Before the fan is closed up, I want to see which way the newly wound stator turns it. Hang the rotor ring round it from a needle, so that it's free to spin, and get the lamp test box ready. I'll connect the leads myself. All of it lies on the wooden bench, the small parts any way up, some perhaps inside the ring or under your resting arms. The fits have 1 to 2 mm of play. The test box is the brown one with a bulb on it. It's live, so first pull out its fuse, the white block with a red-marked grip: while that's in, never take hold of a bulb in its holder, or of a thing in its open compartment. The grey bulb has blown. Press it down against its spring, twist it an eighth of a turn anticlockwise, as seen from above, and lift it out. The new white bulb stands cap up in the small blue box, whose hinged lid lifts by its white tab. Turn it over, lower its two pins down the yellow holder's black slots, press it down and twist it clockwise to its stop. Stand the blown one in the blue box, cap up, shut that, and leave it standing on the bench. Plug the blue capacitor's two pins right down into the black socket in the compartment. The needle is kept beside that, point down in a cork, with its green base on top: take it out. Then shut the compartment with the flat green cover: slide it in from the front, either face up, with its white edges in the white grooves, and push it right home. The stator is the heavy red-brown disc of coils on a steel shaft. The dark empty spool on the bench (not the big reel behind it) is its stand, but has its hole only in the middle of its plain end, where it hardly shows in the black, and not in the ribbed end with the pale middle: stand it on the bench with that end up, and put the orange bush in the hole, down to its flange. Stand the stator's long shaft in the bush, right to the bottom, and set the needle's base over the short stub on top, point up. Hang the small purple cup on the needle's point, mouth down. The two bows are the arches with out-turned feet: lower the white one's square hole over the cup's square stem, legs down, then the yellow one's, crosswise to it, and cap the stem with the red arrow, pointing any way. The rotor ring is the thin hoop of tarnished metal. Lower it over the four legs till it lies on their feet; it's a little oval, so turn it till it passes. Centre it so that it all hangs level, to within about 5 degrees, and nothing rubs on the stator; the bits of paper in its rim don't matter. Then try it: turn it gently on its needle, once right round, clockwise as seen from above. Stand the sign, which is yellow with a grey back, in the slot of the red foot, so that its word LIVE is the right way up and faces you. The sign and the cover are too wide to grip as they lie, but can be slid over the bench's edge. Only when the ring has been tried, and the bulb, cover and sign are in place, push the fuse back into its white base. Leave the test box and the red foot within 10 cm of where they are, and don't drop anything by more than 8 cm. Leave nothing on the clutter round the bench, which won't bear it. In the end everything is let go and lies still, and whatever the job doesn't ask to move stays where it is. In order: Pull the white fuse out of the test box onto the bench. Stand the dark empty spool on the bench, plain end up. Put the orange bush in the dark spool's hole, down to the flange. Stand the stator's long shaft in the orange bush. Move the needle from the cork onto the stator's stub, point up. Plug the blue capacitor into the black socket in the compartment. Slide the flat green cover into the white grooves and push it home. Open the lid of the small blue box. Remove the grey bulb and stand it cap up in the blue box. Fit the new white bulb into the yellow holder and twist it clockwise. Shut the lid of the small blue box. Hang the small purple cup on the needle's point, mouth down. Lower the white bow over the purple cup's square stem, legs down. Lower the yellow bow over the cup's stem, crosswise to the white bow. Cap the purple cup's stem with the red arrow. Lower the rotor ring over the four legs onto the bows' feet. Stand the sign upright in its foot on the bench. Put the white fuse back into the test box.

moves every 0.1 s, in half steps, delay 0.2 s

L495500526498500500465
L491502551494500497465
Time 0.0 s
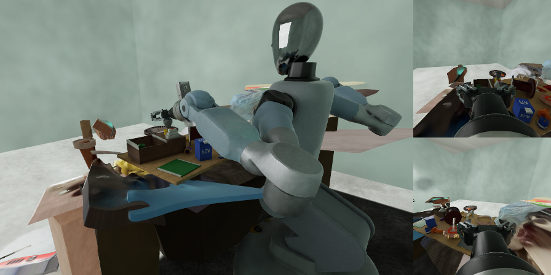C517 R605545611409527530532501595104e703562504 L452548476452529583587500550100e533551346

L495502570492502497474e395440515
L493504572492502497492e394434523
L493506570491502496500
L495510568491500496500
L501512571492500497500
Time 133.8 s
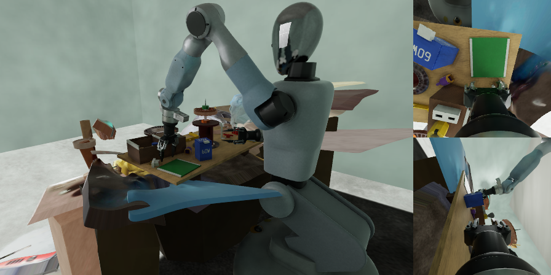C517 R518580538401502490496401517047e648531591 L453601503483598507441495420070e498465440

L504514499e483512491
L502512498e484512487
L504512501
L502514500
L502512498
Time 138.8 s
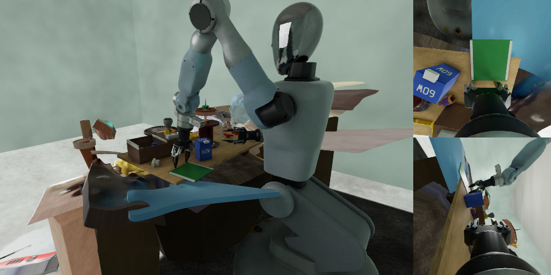C517 R518580538401502490496401517047e648531591 L470602490483598507440495420071e503461422

L472452442521482494475
L475464428524480492483
L480476431524480492495
L488484447520482493500
L490492445520480493500
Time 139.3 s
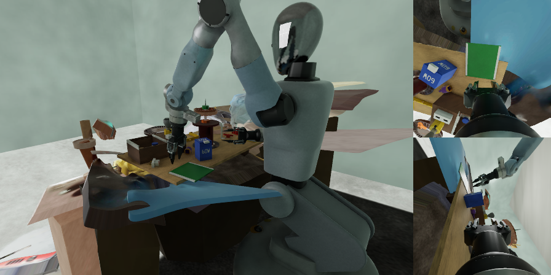C517 R518580538401502490496401517047e648531591 L465592476486597522452513413047e510462400

L491494437522478492500
L497500453516484493500
L498504455518482493500
L502510445522476490500
L504518434525470488500
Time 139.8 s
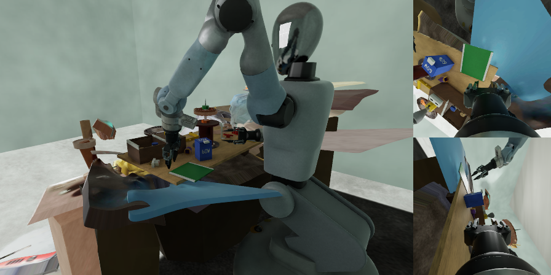C517 R518580538401502490496401517047e648531591 L463592462488592536469531410046e519468381

L508520434524470490500
L516524436524470490500
L520526439526472491500
L529524442528474491500
L537522446528474491500e525506484
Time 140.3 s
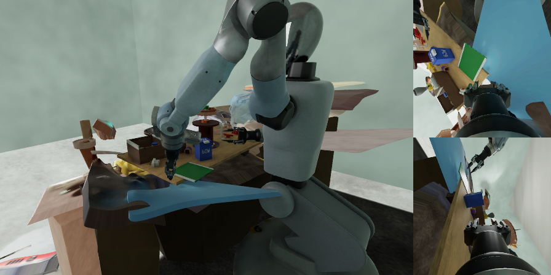C517 R518580538401502490496401517047e648531591 L466596446484583554495554416046e528472371

L548516460530476491500e523504488
L556512470532478492500
L561506489532482492500
L560504505532482492500
L555500522534482492500
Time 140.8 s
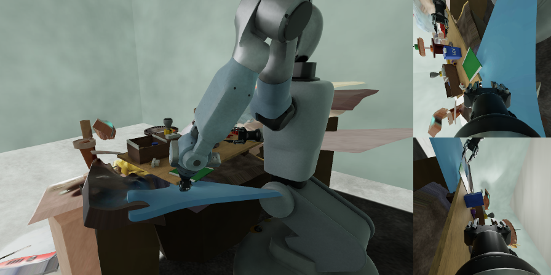C517 R518580538401502490496401517047e648531591 L477599438478568570512573433046e533475366

L550502528532484492500
L531502520520490493500e477520490
L525502519515490495500e474518495
L523500519517490495500
L525502519515490495500
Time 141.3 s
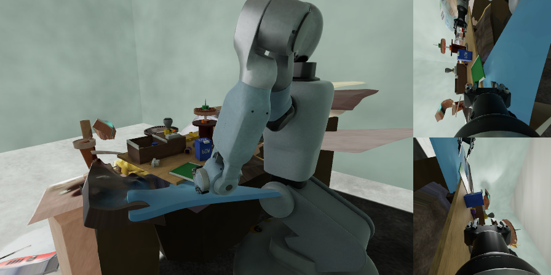C517 R518580538401502490496401517047e648531591 L486599442471551581523586454046e531481361

L516502515513492496500
L512500512509496498500
L509500508506496499500
L508498510508494499500
L512500512509496498500
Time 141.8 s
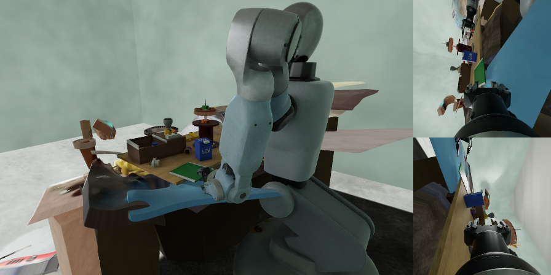C517 R518580538401502490496401517047e648531591 L490599445468543584528589465046e526487359

L510500512509496498500
L508500510509494498500
L505500505
hold
hold
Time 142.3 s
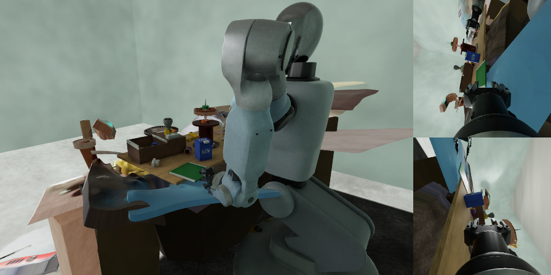C517 R518580538401502490496401517047e648531591 L493599448465538586532591472046e524490357

hold
L497500504
L497502508
L495502513
L495502515
L496502511
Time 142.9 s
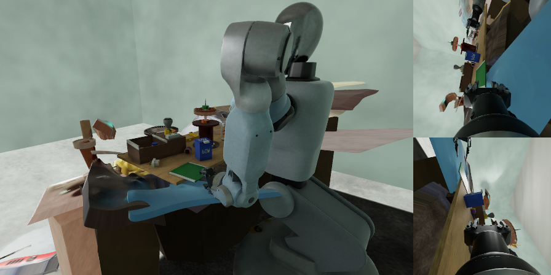C517 R518580538401502490496401517047e648531591 L492600449465538585532591472046e523491357

L496502511
L494502513500502502500
L495502513
L495502513
L495502513
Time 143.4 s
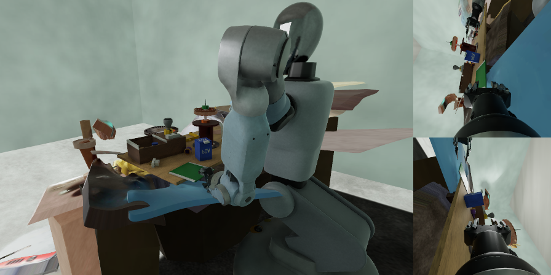C517 R518580538401502490496401517047e648531591 L491600451465538586531591472046e522493356

L496502511
L494502511
L494504513
L496502511
L496502511
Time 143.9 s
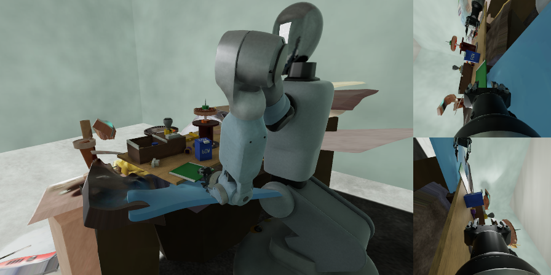C517 R518580538401502490496401517047e648531591 L490602454465538586531591472046e520496356

L494502513
L495502513
L495502513
L495504513
L496502511
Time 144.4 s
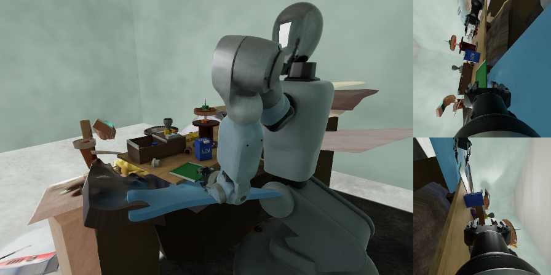C517 R518580538401502490496401517047e648531591 L489603457465538586531591472046e519498355

L496502511
L494502513e485506505
L495502513e485506505
L498504510
L496504509
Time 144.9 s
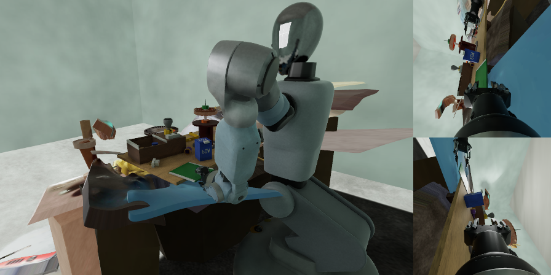C517 R518580538401502490496401517047e648531591 L487603460465538586531591472046e517500355

L497502506
hold
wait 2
L498488502
L495478503
L493466505
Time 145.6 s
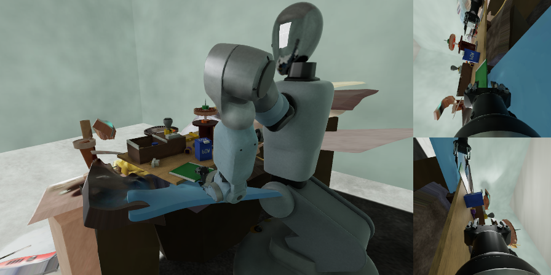C517 R518580538401502490496401517047e648531591 L487603461465538586531591472046e517499356

L493460507
L492456509
L492454509
L495460507e522462512
L495468505e516468513
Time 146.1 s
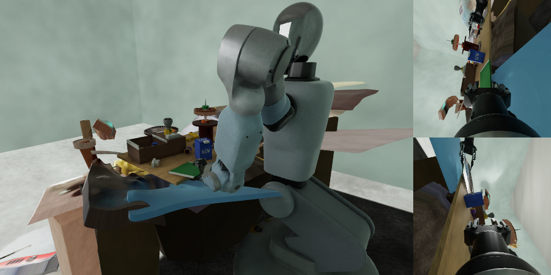C517 R518580538401502490496401517047e648531591 L485594462465538586531591472046e523493356

L501486504
L502496502
L502500500498500500460
L500500500498500500460
L500500500500500500467
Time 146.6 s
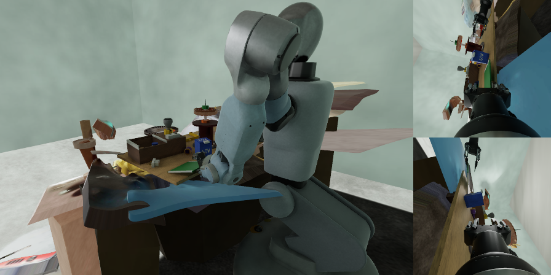C517 R518580538401502490496401517047e648531591 L485590463465538586531591472024e526489358

L500500498500500500486
hold
hold
hold
hold
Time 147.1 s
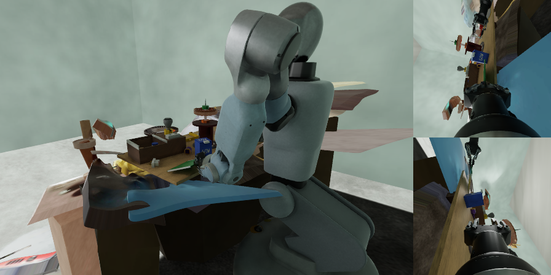C517 R518580538401502490496401517047e648531591 L485590462465538586531591472005e527488358

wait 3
L493486507
L488474512
L472460521503504505496
L460454527507506507496
L441468524514510515496
L429486519519516520496
L441498509513512517496e444550494
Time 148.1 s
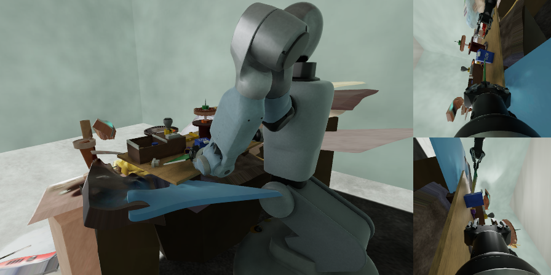C517 R518580538401502490496401517047e648531591 L477582467468533589526593475005e527490357

L440498507513512517496e445548500
L437498513517516519496
L441502509513510517496
L446498508510508514496
L455496512510510512496
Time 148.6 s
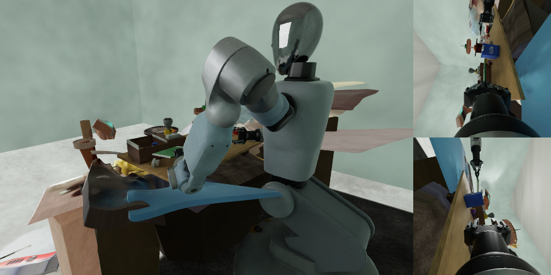C517 R518580538401502490496401517047e648531591 L463582470476516596509599486005e514504356

L453496510510508512496
L462498507508506510496
L470496507507504507496
L479494506505504505496
L484496509
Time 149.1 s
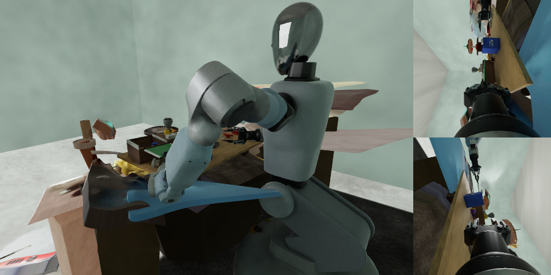C517 R518580538401502490496401517047e648531591 L455583471482507598500600493005e507513356

L486498512
L488498512
L486498512504500503496
L486498512
L490498510
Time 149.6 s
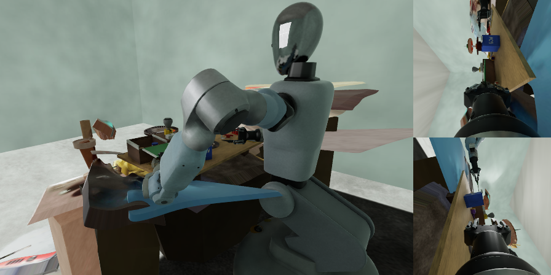C517 R518580538401502490496401517047e648531591 L452583473483506598499600494005e504517357

L493496505
L495494503
L495494503
L497494504
L497496504
L497496504
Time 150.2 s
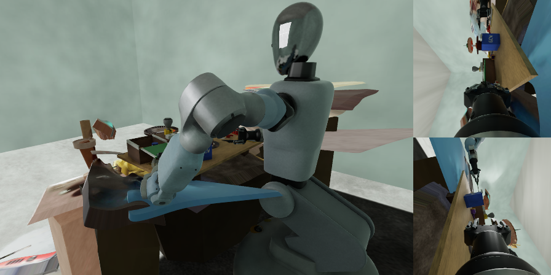C517 R518580538401502490496401517047e648531591 L451583474483505598498600494005e503518357

hold
hold
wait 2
L497502504
L495504505
L492504509
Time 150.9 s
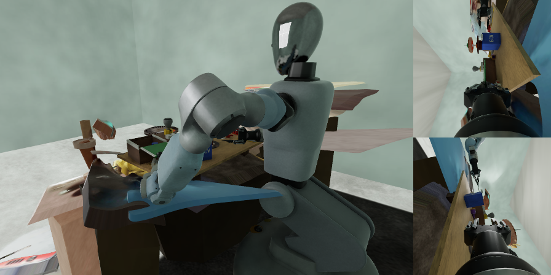C517 R518580538401502490496401517047e648531591 L451583475483505598498600495005e503519357

L490502510
L490500510
L490500508
L492500509
L492500509
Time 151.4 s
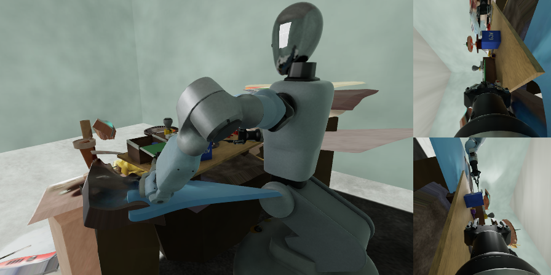C517 R518580538401502490496401517047e648531591 L448584477483505598498600495005e502521358

L492500511
L492500511
L492500509
L492500509
L492500511
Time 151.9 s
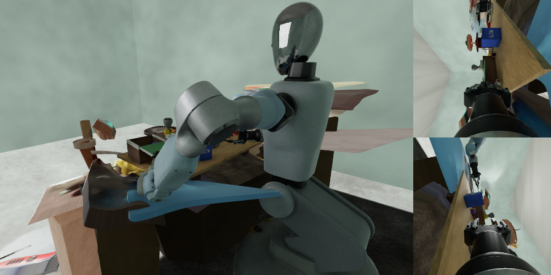C517 R518580538401502490496401517047e648531591 L446584480483505598498600495005e500523359

L492500511
L492500511
L490500510
L492500509
L492498509
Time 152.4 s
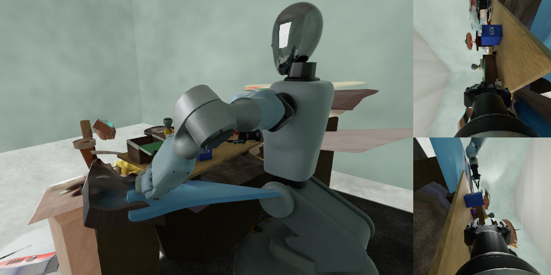C517 R518580538401502490496401517047e648531591 L444584482483505598498600495005e499525359

L492500511
L492500511
L492500509
L492500509
L492500509
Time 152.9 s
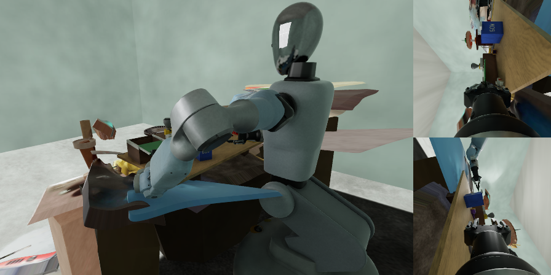C517 R518580538401502490496401517047e648531591 L442584485483505598498600495005e498527360

L492500511
L490498510
L492498509
L492500509
L492500511
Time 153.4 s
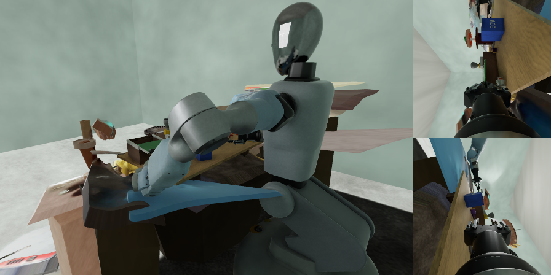C517 R518580538401502490496401517047e648531591 L440584487483505598498600495005e496529361

L492500511
L492500511
L492500511
L492500509
L490500508
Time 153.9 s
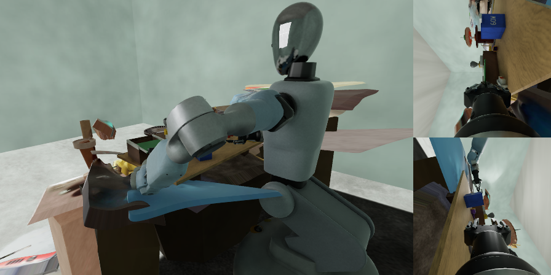C517 R518580538401502490496401517047e648531591 L438584490483505598498600495005e495531362

L490500510
L492498511
L492498509
L492500509
L492500509
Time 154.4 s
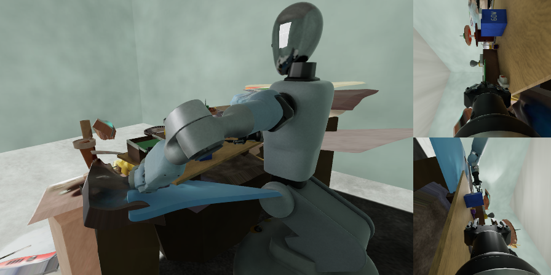C517 R518580538401502490496401517047e648531591 L436584492483505598498600495005e494533363

L492500511
L490500510
L492500511
L492500509
L492500511
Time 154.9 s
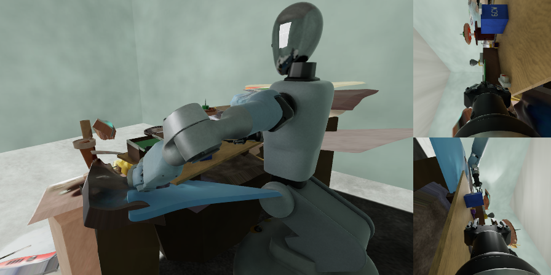C517 R518580538401502490496401517047e648531591 L434584495483505598498600495005e492535365

L492500509
L492498509
L492498509
L495500505
hold
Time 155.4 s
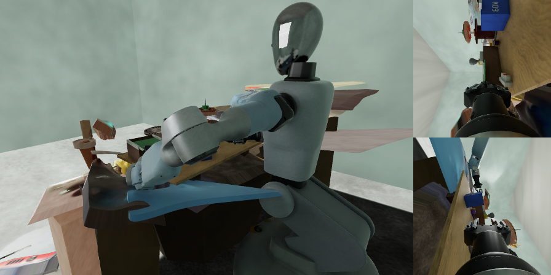C517 R518580538401502490496401517047e648531591 L432584497483505598498600495005e491536366

hold
hold
L500500500500500500516
L500500500500500500516
L500500500500500500513
hold
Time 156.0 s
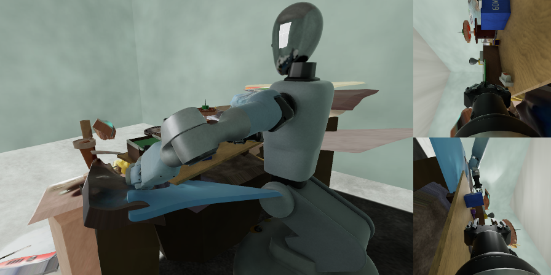C517 R518580538401502490496401517047e648531591 L432584497483505598498600495016e491536366

hold
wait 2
L506502491
L513502484
L518506479
L520506479
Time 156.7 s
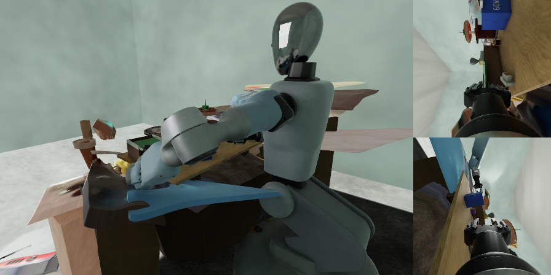C517 R518580538401502490496401517047e648531591 L433583496483504598498600496019e492536365

L517506483
L515506486
L512506490
L510506490
L510506488
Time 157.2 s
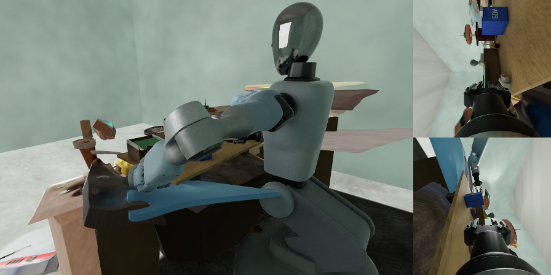C517 R518580538401502490496401517047e648531591 L436583492483504598498600496019e494532363

L512506488
L510506490
L507506493498500500481
L505506497498500500481
L502506498500500500490
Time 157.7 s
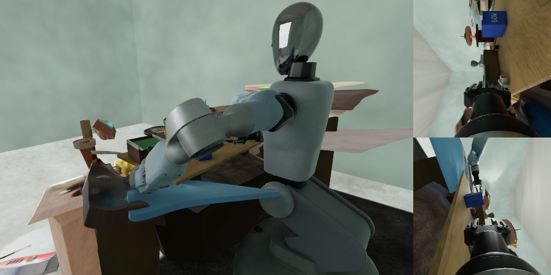C517 R518580538401502490496401517047e648531591 L437583490483504598498600495006e495531362

L502506498
L502506498
hold
hold
hold
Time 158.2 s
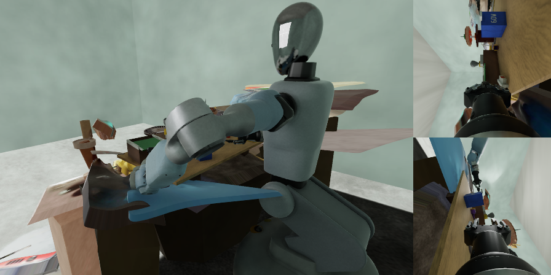C517 R518580538401502490496401517047e648531591 L438584491483505598498600495000e494532363

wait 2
L497500504
L495500507
L492498511
L488494512
L488492510
L490494510
L488494512
L490494510
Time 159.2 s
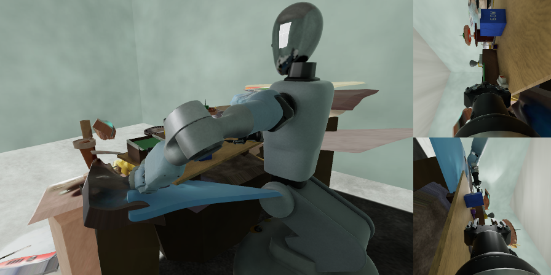C517 R518580538401502490496401517047e648531591 L436585493483505598498600495000e493533364

L488492510
L488492512
L488492512
L488492510
L488492512
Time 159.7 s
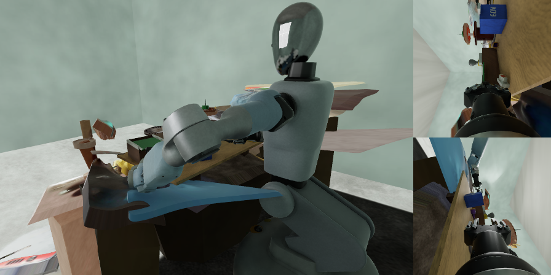C517 R518580538401502490496401517047e648531591 L434585495483505598498600495000e492535365

L488490510
L488490512
L488492512
L490490512
L488490510
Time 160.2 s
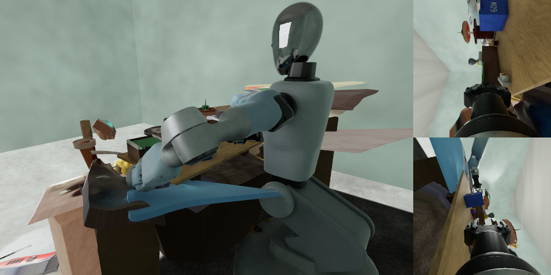C517 R518580538401502490496401517047e648531591 L432585498483505598498600494000e491537366

L488490512
L488492510
L490492510
L488490510
L491490506
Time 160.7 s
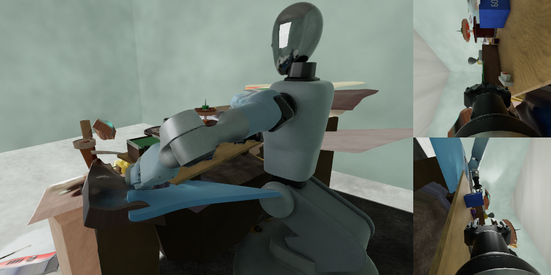C517 R518580538401502490496401517047e648531591 L431585499483505598498600494000e490538367

L500500500500500500500
L500500500
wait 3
L501496496
L504494491
L508492487
L510492490
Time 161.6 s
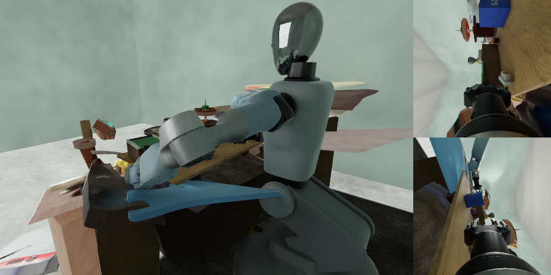C517 R518580538401502490496401517047e648531591 L431585499483505598498600494000e490538367

L508492489
L505494493
L506498491
L510496492
L505498493
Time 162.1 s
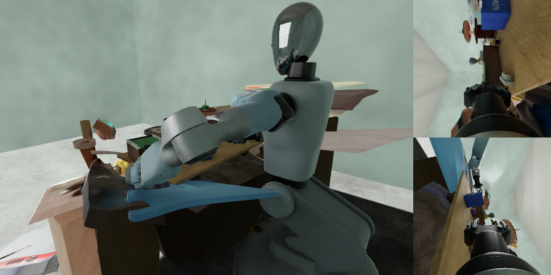C517 R518580538401502490496401517047e648531591 L432583497483505598498600495000e491536365

L503500496
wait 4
L499502504
L497502508
L492502511
L490498512
